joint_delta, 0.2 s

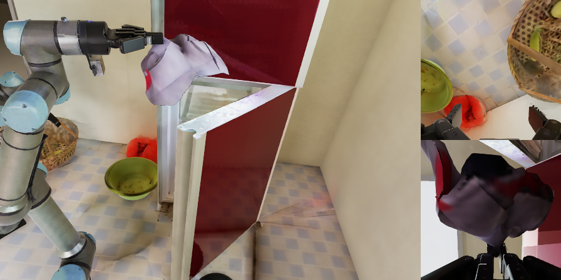R joints 45 -105 38 -118 -88 1, 320 -432 1066, 73 -68 6, 68 73 1, 9. L joints 73 -126 113 -103 -82 -16, 373 372 412, 44 2 -90, -2 100 1, 87. Camera -175 -951 1297, 67 45 -59, 61 -78 11

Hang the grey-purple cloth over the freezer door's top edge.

R432518504464616519491
